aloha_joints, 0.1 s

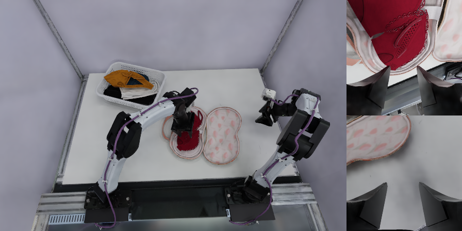R joints -35 108 83 -69 -52 -96, 343 -408 120, 41 67 -62, 86 -51 1, 60. L joints -45 125 105 -57 13 -31, 275 -47 78, -1 -30 -95, -26 -92 30, 47. Camera -163 19 953, 53 -1 -85, -3 -100 -1
[-0.792, 2.182, 1.832, -1.002, 0.222, -0.544, 0.54, -0.615, 1.891, 1.453, -1.203, -0.906, -1.678, 0.69]

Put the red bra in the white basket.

[-0.760, 2.227, 1.878, -1.093, 0.178, -0.613, 0.55, -0.620, 1.886, 1.450, -1.233, -0.909, -1.686, 0.69]
